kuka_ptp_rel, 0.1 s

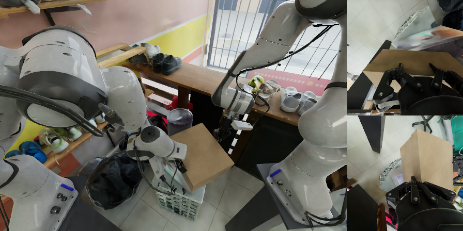R joints 1 29 26 -151 52 161 -49, 256 -259 -73, -34 35 -88, -29 85 45, 0. L joints -88 46 16 -135 16 203 -28, 164 -45 -98, 17 -35 -92, 92 39 2, 88. Camera -235 0 624, 73 -3 -69, -6 -100 -2

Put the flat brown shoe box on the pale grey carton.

R: PTP_REL {A1 -0.08, A2 0.99, A3 -0.16, A4 0.41, A5 0.06, A6 0.50, A7 -0.38}
R: GRIP(0.4)
L: PTP_REL {A1 0.12, A2 0.74, A3 -0.21, A4 0.38, A5 -0.31, A6 0.10, A7 0.10}
L: GRIP(88.8)
